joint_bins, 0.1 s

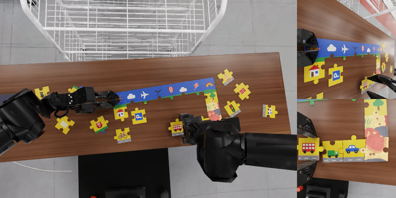R joints -84 -60 120 -137 147 -65 -22, 285 -239 68, 4 2 -100, -100 -8 -4, 52. L joints 137 134 102 -93 33 14 -32, 411 5 59, 8 -77 -63, -99 -10 -1, 6. Camera 301 -30 929, 12 -10 -99, -7 -99 9

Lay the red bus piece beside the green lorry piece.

129 128 127 129 127 129 129 108 128 128 128 128 128 128 128 13
